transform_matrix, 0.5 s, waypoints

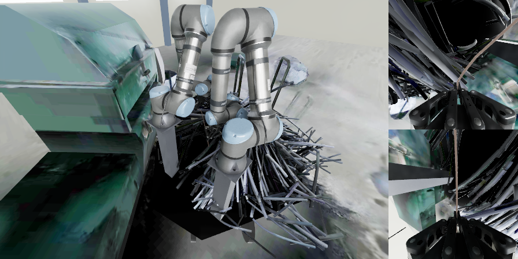R 136 -11 119, -44 18 -88, 63 -63 -45, 4. L 362 290 118, -13 39 -91, -99 -5 12, 5. Camera -483 -446 846, 57 51 -65, 66 -75 0
right matrix: 0.640 0.631 -0.439 0.136 0.751 -0.635 0.183 -0.011 -0.163 -0.447 -0.880 0.119; gripper: 0.004
left matrix: 0.002 -0.992 -0.127 0.362 -0.918 -0.052 0.393 0.290 -0.396 0.116 -0.911 0.118; gripper: 0.005

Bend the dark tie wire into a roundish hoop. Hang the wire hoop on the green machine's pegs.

right matrix: 0.864 0.367 -0.344 0.148 0.477 -0.813 0.332 0.003 -0.158 -0.452 -0.878 0.164; gripper: 0.000
left matrix: 0.446 -0.843 -0.300 0.403 -0.809 -0.523 0.267 0.239 -0.382 0.124 -0.916 0.169; gripper: 0.000
